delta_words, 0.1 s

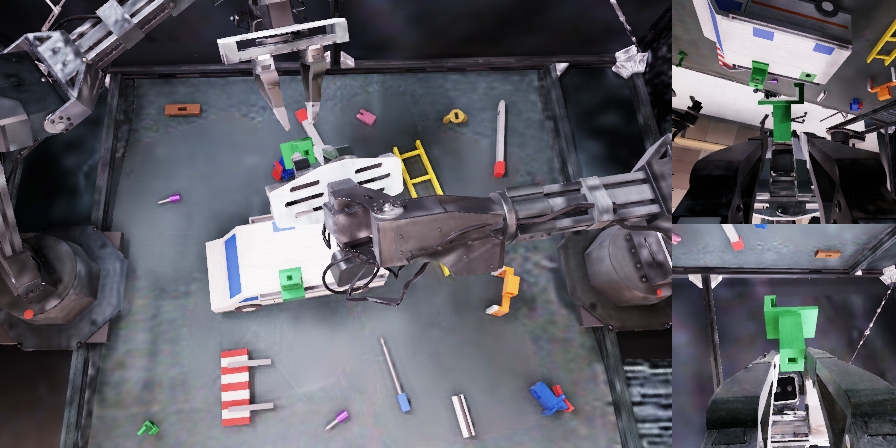R -28 546 284, -36 68 64, -92 -15 -35, 17. L -43 533 331, 15 72 -68, 93 13 35, 27. Camera 822, 1 94 34, 100 -1 0

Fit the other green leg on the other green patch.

R right 9 up 7 near 15 tipnear 1 cw 4 tipleft 1 close 17 L left 6 up 24 near 3 tipaway 2 ccw 1 tipright 1 close 1
